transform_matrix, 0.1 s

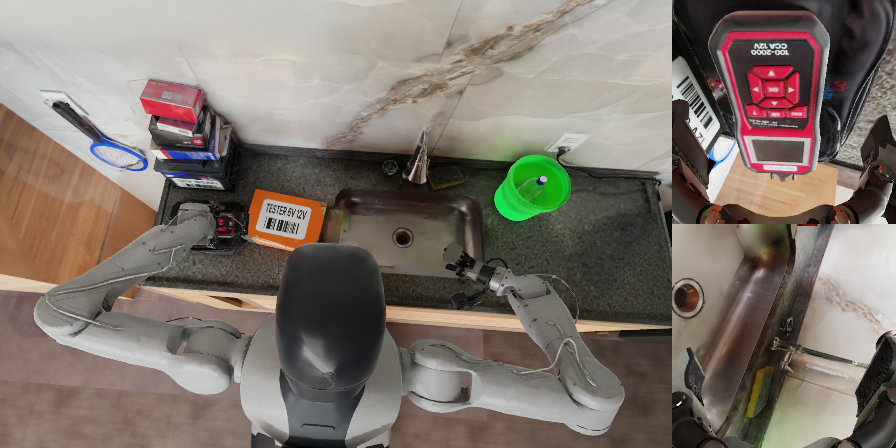R 320 -338 128, 41 84 -36, 15 32 93, 121. L 375 393 91, 29 12 -95, -96 -1 -29, 120. Camera 44 -19 1195, 32 2 -95, 7 -100 1
right matrix: -0.897 0.155 0.415 0.320 0.443 0.322 0.837 -0.338 -0.004 0.934 -0.357 0.128; gripper: 0.121
left matrix: 0.044 -0.957 0.285 0.375 -0.993 -0.009 0.121 0.393 -0.113 -0.288 -0.951 0.091; gripper: 0.120

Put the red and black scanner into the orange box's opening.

right matrix: -0.896 0.155 0.415 0.320 0.443 0.322 0.837 -0.338 -0.005 0.934 -0.357 0.128
left matrix: 0.055 -0.971 0.234 0.390 -0.991 -0.023 0.135 0.395 -0.125 -0.239 -0.963 0.078; gripper: 0.121
